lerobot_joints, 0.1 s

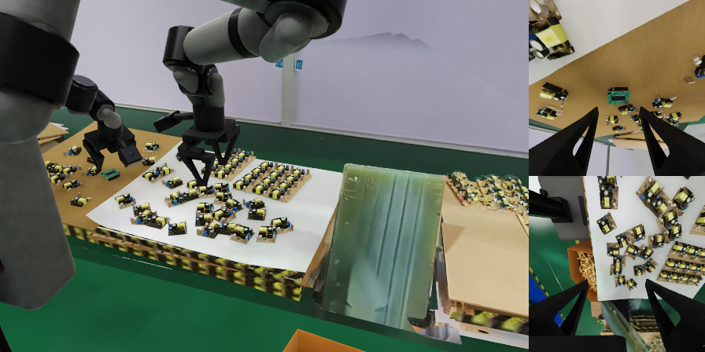R joints -55 72 -76 -141 -6 59 -57, 300 -185 148, -1 -1 -100, 100 -2 -1, 89. L joints -54 39 -83 -99 -38 40 -68, 436 174 44, 15 31 -94, -91 42 -1, 63. Camera -343 -499 522, 83 27 -48, 31 -95 0
{"right_j1.pos": -54.7, "right_j2.pos": 72.5, "right_j3.pos": -75.5, "right_j4.pos": -140.9, "right_j5.pos": -5.7, "right_j6.pos": 58.5, "right_j7.pos": -56.8, "right_grip.pos": 99, "left_j1.pos": -54.5, "left_j2.pos": 39.4, "left_j3.pos": -83.3, "left_j4.pos": -98.9, "left_j5.pos": -37.6, "left_j6.pos": 40.2, "left_j7.pos": -68.3, "left_grip.pos": 69}

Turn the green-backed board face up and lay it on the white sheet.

{"right_j1.pos": -54.7, "right_j2.pos": 72.5, "right_j3.pos": -75.5, "right_j4.pos": -140.9, "right_j5.pos": -5.7, "right_j6.pos": 58.5, "right_j7.pos": -56.8, "right_grip.pos": 99, "left_j1.pos": -53.7, "left_j2.pos": 38.8, "left_j3.pos": -83.1, "left_j4.pos": -97.7, "left_j5.pos": -37.9, "left_j6.pos": 40.0, "left_j7.pos": -67.6, "left_grip.pos": 71}
